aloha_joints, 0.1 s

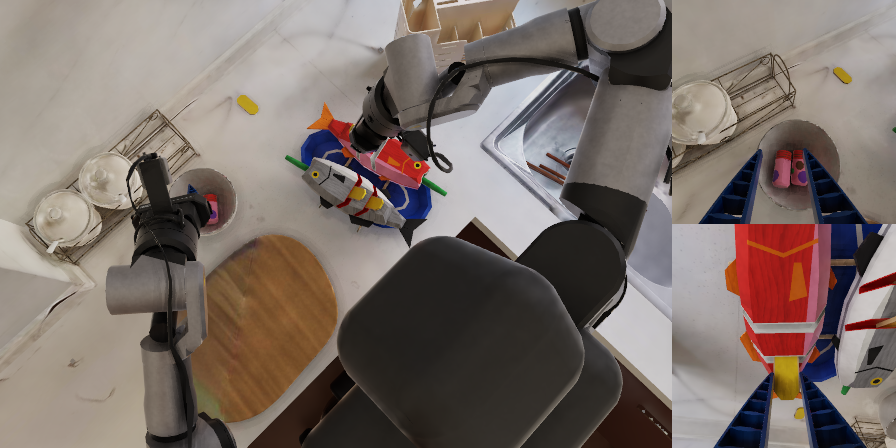R joints -78 -87 89 -117 105 -52 -47, 383 -270 277, 25 7 -97, -25 97 0, 25. L joints -40 26 -23 -105 -149 -75 -103, 514 54 324, 61 -35 -71, -50 -87 0, 39. Camera 141 30 1240, 15 -15 -98, -70 -71 0
[-0.691, 0.456, -0.394, -1.838, -2.605, -1.304, -1.797, 0.39, -1.360, -1.510, 1.550, -2.044, 1.841, -0.903, -0.813, 0.25]

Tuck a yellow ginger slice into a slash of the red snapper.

[-0.691, 0.456, -0.394, -1.838, -2.605, -1.304, -1.797, 0.39, -1.351, -1.513, 1.556, -2.053, 1.853, -0.895, -0.803, 0.18]
